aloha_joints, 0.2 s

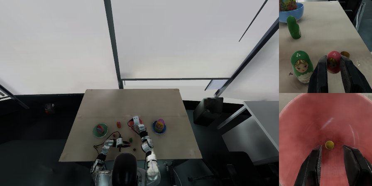R joints -81 -7 24 64 47 58 -13, 431 -38 41, 52 13 -84, 24 -97 0, 29. L joints -23 33 -17 9 -21 1 -72, 246 21 66, 1 -98 -20, -100 -1 1, 16. Camera -46 -45 1077, 65 -2 -76, -1 -100 2
[-0.410, 0.585, -0.300, 0.161, -0.370, 0.009, -1.251, 0.20, -1.417, -0.116, 0.413, 1.120, 0.820, 1.010, -0.222, 0.35]

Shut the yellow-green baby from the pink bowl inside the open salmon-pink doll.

[-0.410, 0.585, -0.300, 0.161, -0.370, 0.009, -1.251, 0.11, -1.492, -0.058, 0.456, 1.337, 0.755, 0.890, -0.101, 0.34]
